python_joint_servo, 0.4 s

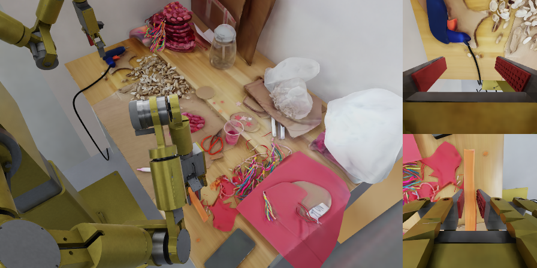R joints -63 90 -142 115 23 -139 -20, 368 -303 53, -2 -17 -99, -99 11 0, 22. L joints -121 -83 107 -116 -25 143 -34, 407 439 104, -1 0 -100, 2 -100 0, 83. Camera 182 -609 857, 34 48 -81, 81 -58 0
right.servo_j([-1.091, 1.575, -2.474, 2.004, 0.407, -2.418, -0.350])
right.gripper.move(0.022)
left.servo_j([-2.120, -1.443, 1.873, -2.032, -0.443, 2.499, -0.587])
left.gripper.move(0.083)

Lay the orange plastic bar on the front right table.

right.servo_j([-1.209, 1.488, -2.534, 2.075, 0.347, -2.346, -0.355])
right.gripper.move(0.017)
